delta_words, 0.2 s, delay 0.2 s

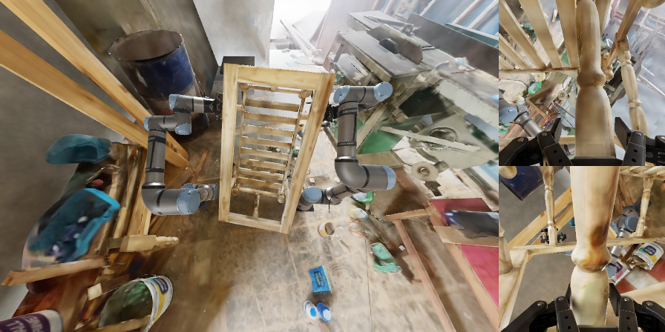R 344 553 610, -97 14 -21, 25 74 -62, 51. L -95 544 682, 93 30 21, 12 -80 59, 74. Camera 1390, -1 87 49, 100 1 0

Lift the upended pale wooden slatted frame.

R close 1 L left 27 up 1 away 1 tipaway 0 open 6
